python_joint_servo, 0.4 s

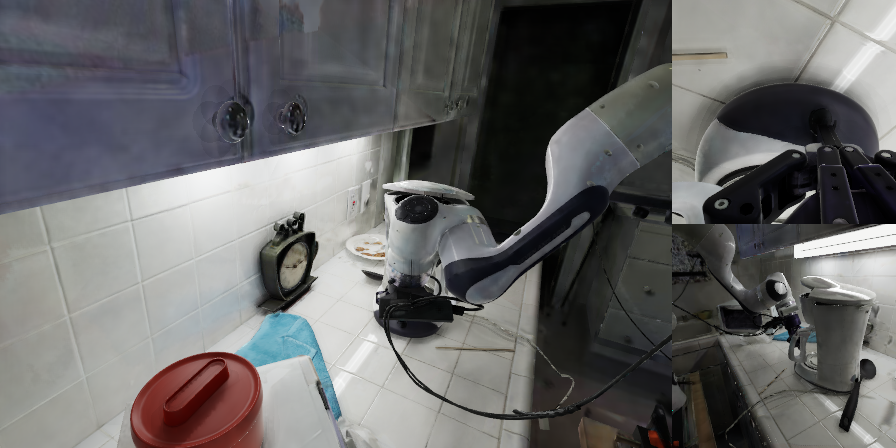R joints -62 16 50 -128 -56 137 97, 547 -186 53, 10 -41 -90, 92 38 -7, 0. Camera 380 523 550, 41 -84 -36, -89 -46 4
arm.servo_j([-1.086, 0.285, 0.880, -2.227, -0.984, 2.384, 1.686])
arm.gripper.move(0.000)

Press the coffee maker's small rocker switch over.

arm.servo_j([-1.097, 0.191, 0.938, -2.251, -0.873, 2.368, 1.642])
arm.gripper.move(0.040)
